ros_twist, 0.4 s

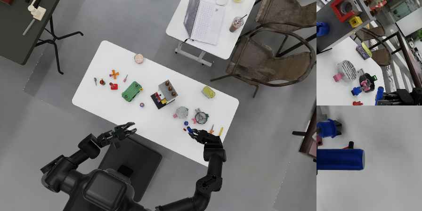R 467 -318 92, -6 71 -70, -93 21 29, 24. L 327 57 203, 74 -61 -27, -66 -60 -46, 38. Camera 423 -72 1383, 9 4 -100, 45 -89 0

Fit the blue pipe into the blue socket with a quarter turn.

right_twist: {linear: {x: -0.015, y: 0.044, z: 0.025}, angular: {x: 0.42, y: 0.42, z: -0.43}}
right_gripper: {position: 0.013}
left_twist: {linear: {x: -0.007, y: -0.022, z: 0.005}, angular: {x: 0.09, y: 0.00, z: 0.05}}
left_gripper: {position: 0.037}
